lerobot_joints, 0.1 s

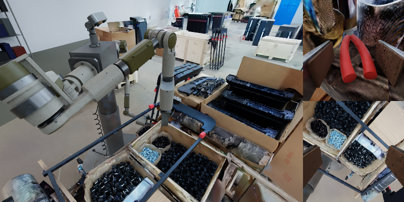R joints 29 39 -102 -68 -108 -126, 427 -384 601, 0 -1 -100, 0 -100 1, 84. L joints 83 72 -61 85 70 -136, 353 146 59, 96 -18 -20, -18 -98 0, 56. Camera 417 -862 1002, -8 82 -56, 100 10 0
{"right_j1.pos": 28.6, "right_j2.pos": 38.7, "right_j3.pos": -101.8, "right_j4.pos": -67.8, "right_j5.pos": -108.3, "right_j6.pos": -126.1, "right_grip.pos": 100, "left_j1.pos": 83.4, "left_j2.pos": 71.9, "left_j3.pos": -61.2, "left_j4.pos": 84.8, "left_j5.pos": 69.9, "left_j6.pos": -135.8, "left_grip.pos": 67}

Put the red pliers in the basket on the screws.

{"right_j1.pos": 28.6, "right_j2.pos": 38.7, "right_j3.pos": -101.8, "right_j4.pos": -67.8, "right_j5.pos": -108.3, "right_j6.pos": -126.1, "right_grip.pos": 100, "left_j1.pos": 83.4, "left_j2.pos": 71.9, "left_j3.pos": -61.3, "left_j4.pos": 84.8, "left_j5.pos": 69.9, "left_j6.pos": -135.9, "left_grip.pos": 19}
